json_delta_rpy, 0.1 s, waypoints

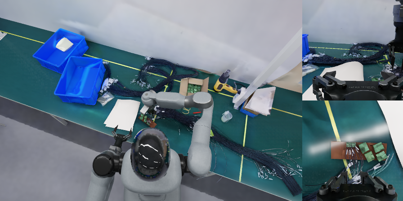R 431 16 83, 2 -4 -100, 57 82 -2, 28. L 306 208 168, 95 -18 -24, -18 -98 1, 102. Camera -119 -12 1398, 46 2 -89, 3 -100 -1

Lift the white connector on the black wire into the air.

{"right": {"position": {"x": -4.3, "y": -33.0, "z": -5.4}, "rotation": {"roll": 0.9, "pitch": 0.2, "yaw": -17.5}}}
